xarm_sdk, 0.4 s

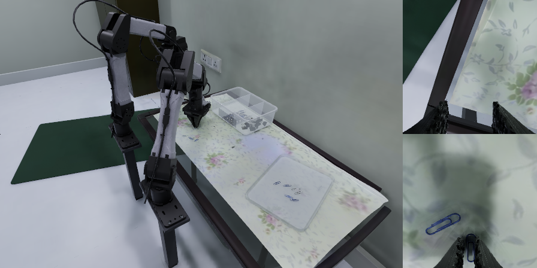R 300 105 13, 0 0 -100, 53 -85 0, 11. L 273 299 126, 0 0 -100, 34 -94 0, 36. Camera -153 -679 631, 42 69 -59, 85 -52 0
right.set_servo_cartesian([300.4, 105.3, 13.0, -179.9, -0.4, 32.3])
right.set_gripper_position(98)
left.set_servo_cartesian([273.1, 298.7, 125.8, 179.9, 0.3, 20.0])
left.set_gripper_position(322)

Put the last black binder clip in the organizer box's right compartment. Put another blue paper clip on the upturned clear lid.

right.set_servo_cartesian([288.8, 93.2, 33.0, -180.7, 3.3, 31.7])
right.set_gripper_position(0)
left.set_gripper_position(321)
